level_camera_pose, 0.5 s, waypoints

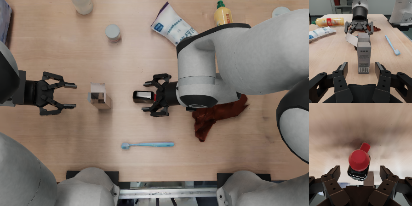R -37 876 188, -77 63 5, -7 -1 -100, 76. L -271 805 176, 91 41 0, 0 1 -100, 53. Camera 905, -1 98 19, 100 1 0
R491719297423563505493499400076 L432701294591541500500501400053

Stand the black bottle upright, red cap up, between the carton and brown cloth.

R491719297423563505493500400076 L424694295587550500500500400053
